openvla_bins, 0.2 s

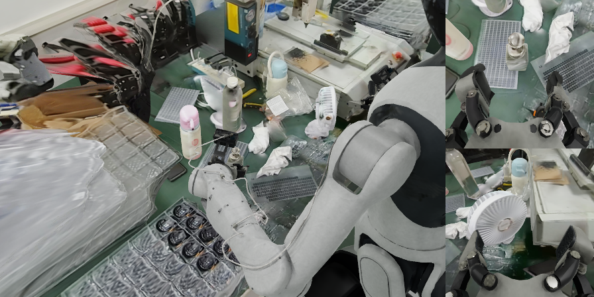R 457 -185 1389, -69 -32 65, 70 -53 48, 120. L 28 51 1284, 24 -18 95, 96 21 -20, 89. Camera 1075, 0 -69 -72

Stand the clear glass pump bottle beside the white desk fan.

128 128 128 128 128 128 255 128 129 128 128 127 128 187
